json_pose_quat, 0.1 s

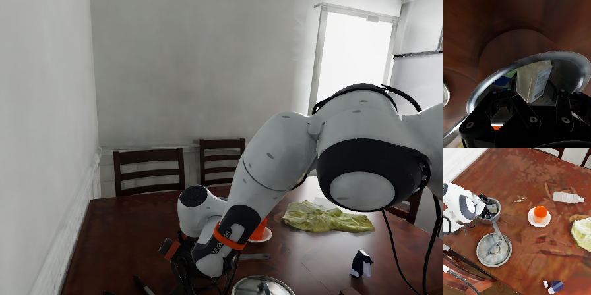R 687 10 46, 31 -38 -87, 95 17 26, 60. Camera 182 570 602, 59 -77 -22, -79 -62 5
{"arm": {"position": [0.687, 0.010, 0.046], "rotation": [0.249, 0.644, 0.722, -0.041], "gripper": 0.060}}

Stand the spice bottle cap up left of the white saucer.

{"arm": {"position": [0.689, 0.010, 0.041], "rotation": [0.252, 0.642, 0.723, -0.042]}}
